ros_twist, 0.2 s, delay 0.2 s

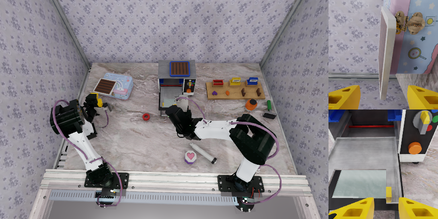R 344 -30 114, 90 4 -43, 3 -100 -2, 24. L 414 415 84, 99 -13 -10, -11 -7 -99, 44. Camera -167 13 906, 53 4 -85, 3 -100 -2

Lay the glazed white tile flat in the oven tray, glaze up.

right_twist: {linear: {x: 0.000, y: 0.000, z: 0.000}, angular: {x: 0.00, y: 0.00, z: 0.00}}
right_gripper: {position: 0.024}
left_twist: {linear: {x: -0.001, y: 0.000, z: 0.002}, angular: {x: -0.01, y: 0.01, z: 0.00}}
left_gripper: {position: 0.044}
